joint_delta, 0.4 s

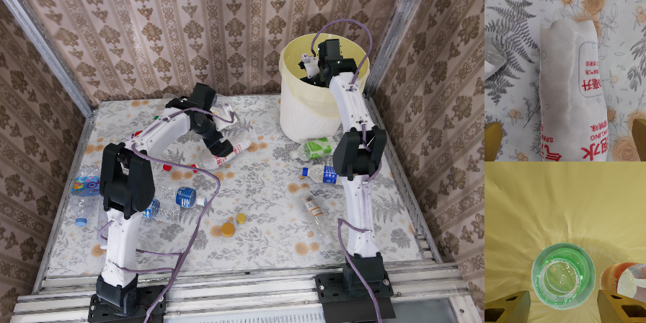R joints -1 149 155 -61 -11 -13, 618 -269 152, 55 20 -81, 30 -95 -3, 47. L joints -29 130 114 -49 13 38, 470 35 99, 25 -39 -89, -91 -41 -8, 92. Camera -117 -11 860, 54 -2 -84, -7 -100 -2

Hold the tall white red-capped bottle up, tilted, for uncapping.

R500497508498516507501 L498500505506496499501
